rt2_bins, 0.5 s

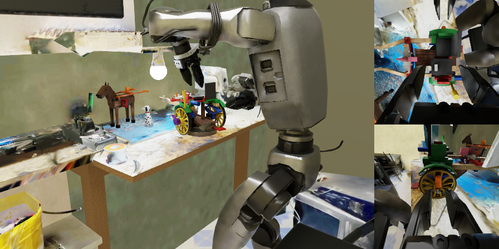R 193 -80 68, 27 95 -14, 96 -27 -2, 21. L 239 43 154, -14 -36 -92, -96 28 4, 56. Camera -363 749 302, 64 -71 -29, -74 -67 0

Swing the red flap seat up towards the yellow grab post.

0 129 128 128 128 129 128 190 127 127 118 129 129 130 76
